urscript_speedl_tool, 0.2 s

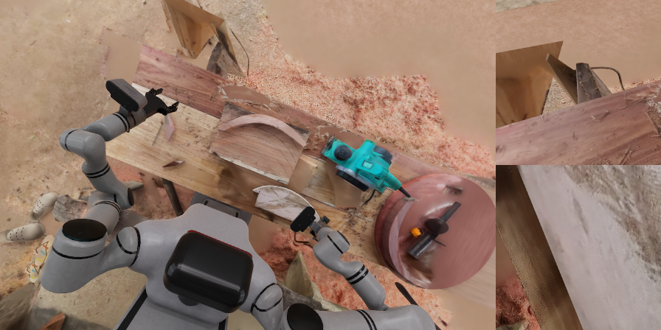R 285 866 -329, 19 97 -18, 65 1 76, 41. L -277 782 149, 36 81 47, 77 3 -64, 64. Camera 908, 0 99 -10, 100 0 0

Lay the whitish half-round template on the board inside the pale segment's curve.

speedl(in_tool([0.033, -0.005, -0.018, -0.03, -0.04, -0.02]), a=5) # right
rq_move(255) # right
speedl(in_tool([0.000, 0.000, 0.000, 0.00, 0.00, 0.00]), a=5) # left
rq_move(0) # left
